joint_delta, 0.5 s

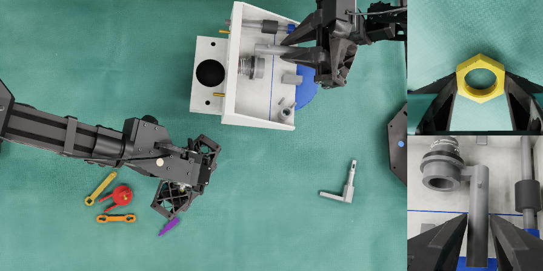R joints -40 -15 54 75 28 -99, 147 -149 130, 5 75 -66, 100 -6 0, 17. L joints -10 29 2 1 58 -157, -77 19 12, 1 0 -100, 83 -55 1, 42. Camera -143 22 801, 20 -4 -98, 2 -100 4

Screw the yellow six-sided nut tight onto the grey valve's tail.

R500500500500500500483 L499474485499543501458
